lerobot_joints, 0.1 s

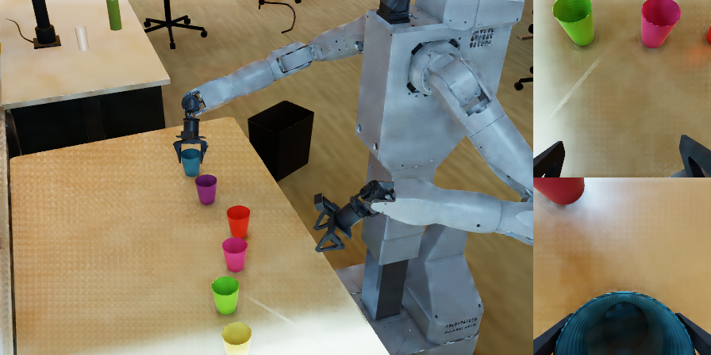R joints -36 -53 47 64 -15 -9 64, 643 -402 65, 19 54 -82, 94 -34 -1, 76. L joints -30 44 10 -134 47 54 -5, 415 298 194, 65 -24 -72, -34 -94 1, 89. Torso joints -277. Base. Head 0 55. Camera 951 1521 1306, -25 -79 -56, -95 30 0
{"right_j1.pos": -36.2, "right_j2.pos": -53.1, "right_j3.pos": 47.2, "right_j4.pos": 64.3, "right_j5.pos": -14.9, "right_j6.pos": -8.9, "right_j7.pos": 63.9, "right_grip.pos": 84, "left_j1.pos": -30.4, "left_j2.pos": 43.8, "left_j3.pos": 9.9, "left_j4.pos": -133.7, "left_j5.pos": 46.8, "left_j6.pos": 54.3, "left_j7.pos": -5.3, "left_grip.pos": 99, "t1.pos": -277.0, "forward.pos": 0.0, "left.pos": 0.0, "turn_left.pos": 0.0, "pan.pos": 0.0, "tilt.pos": 55.4}

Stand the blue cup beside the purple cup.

{"right_j1.pos": -36.3, "right_j2.pos": -53.4, "right_j3.pos": 47.3, "right_j4.pos": 65.5, "right_j5.pos": -14.7, "right_j6.pos": -10.1, "right_j7.pos": 64.2, "right_grip.pos": 78, "left_j1.pos": -30.4, "left_j2.pos": 43.8, "left_j3.pos": 9.9, "left_j4.pos": -133.7, "left_j5.pos": 46.8, "left_j6.pos": 54.3, "left_j7.pos": -5.3, "left_grip.pos": 99, "t1.pos": -277.0, "forward.pos": 0.0, "left.pos": 0.0, "turn_left.pos": 0.0, "pan.pos": 0.0, "tilt.pos": 55.4}
